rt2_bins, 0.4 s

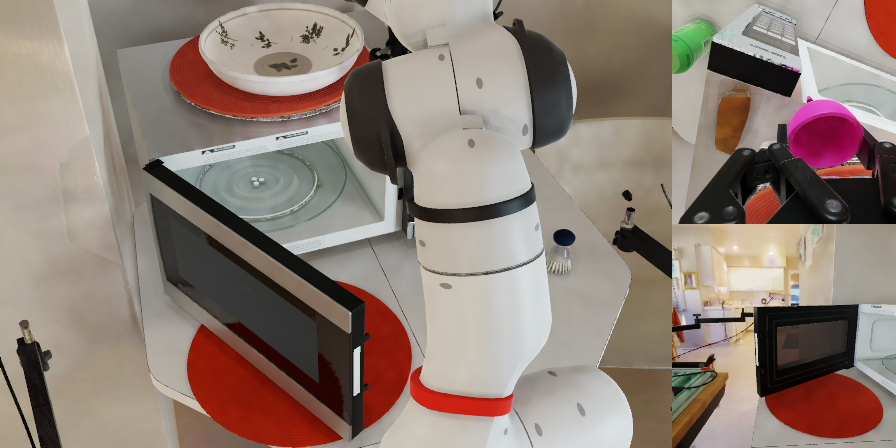R 734 -98 353, 25 8 -97, -47 88 -4, 58. Camera -415 246 1028, 76 -16 -63, -21 -98 -1

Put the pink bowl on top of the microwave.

0 145 127 125 128 128 129 204
